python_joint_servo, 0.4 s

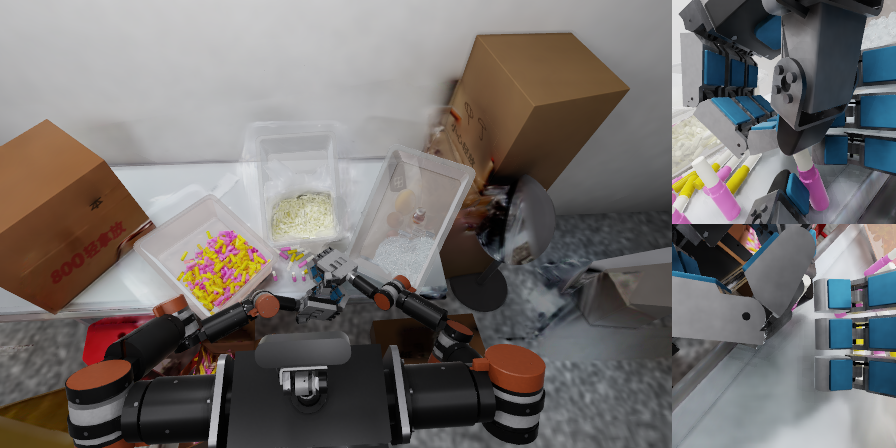R joints 135 -96 22 44 -118 -7 -4, 446 -8 64, -27 21 -94, -95 -19 23, 12, tips -99 -72 131, -87 -92 122, -62 -109 119, -36 -123 114. L joints -130 -101 -22 56 96 37 145, 448 -27 35, 99 -7 -15, -7 -100 6, 10, tips -101 72 131, -88 97 123, -56 102 111, -30 115 102. Camera -103 -37 1370, 53 -4 -84, -5 -100 1
right.servo_j([2.365, -1.677, 0.392, 0.760, -2.063, -0.126, -0.078])
right.gripper.move(0.012)
right.move_thumb(-0.099, -0.072, 0.131)
right.move_index(-0.087, -0.092, 0.122)
right.move_middle(-0.062, -0.109, 0.119)
right.move_ring(-0.036, -0.123, 0.114)
left.servo_j([-2.276, -1.758, -0.375, 0.985, 1.673, 0.650, 2.538])
left.gripper.move(0.010)
left.move_thumb(-0.101, 0.072, 0.131)
left.move_index(-0.088, 0.097, 0.123)
left.move_middle(-0.056, 0.102, 0.111)
left.move_ring(-0.030, 0.115, 0.102)

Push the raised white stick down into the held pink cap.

right.servo_j([2.257, -1.763, 0.947, 0.975, -2.265, 0.276, -0.344])
right.gripper.move(0.015)
right.move_thumb(-0.098, -0.073, 0.130)
left.gripper.move(0.009)
left.move_index(-0.087, 0.096, 0.123)
